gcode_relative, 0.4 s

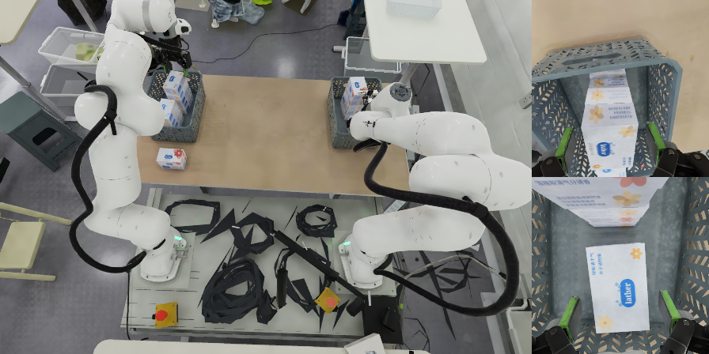R 485 -401 71, 29 4 -96, 14 -99 0, 82. L 655 387 175, -22 4 -97, -18 -98 0, 76. Camera -221 -24 1069, 42 2 -91, 4 -100 0

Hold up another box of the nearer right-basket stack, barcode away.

T1 G91 G1 X-0.5 Y0.1 Z-12.1 A0.0 B0.0 C0.0 S81.8
T2 G91 G1 X0.5 Y0.5 Z14.6 A0.0 B0.3 C0.0 S81.6
